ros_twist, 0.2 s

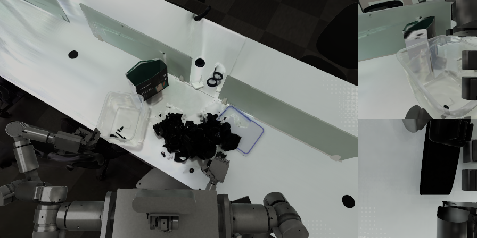R 255 -257 17, 11 -1 -99, -58 81 -8, 45, tips -59 -63 139, -69 -116 136, -46 -134 135, -6 -90 63. L 367 434 275, 78 1 -62, 2 -100 1, 44, tips -58 83 128, -64 133 124, -41 158 128, -11 105 32. Camera 46 -25 1348, 35 -1 -94, 2 -100 1

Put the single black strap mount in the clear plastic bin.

right_twist: {linear: {x: -0.001, y: 0.000, z: -0.012}, angular: {x: 0.00, y: 0.00, z: 0.00}}
right_gripper: {position: 0.049}
right_thumb: {thumb_x: 0.000, thumb_y: 0.000, thumb_z: 0.000}
right_index: {index_x: 0.000, index_y: 0.000, index_z: 0.000}
right_middle: {middle_x: 0.000, middle_y: 0.000, middle_z: 0.000}
right_ring: {ring_x: 0.000, ring_y: 0.000, ring_z: 0.000}
left_twist: {linear: {x: 0.000, y: 0.000, z: 0.000}, angular: {x: 0.00, y: 0.00, z: 0.00}}
left_gripper: {position: 0.045}
left_thumb: {thumb_x: 0.000, thumb_y: 0.000, thumb_z: 0.000}
left_index: {index_x: 0.000, index_y: 0.000, index_z: 0.000}
left_middle: {middle_x: 0.000, middle_y: 0.000, middle_z: 0.000}
left_ring: {ring_x: 0.000, ring_y: 0.000, ring_z: 0.000}
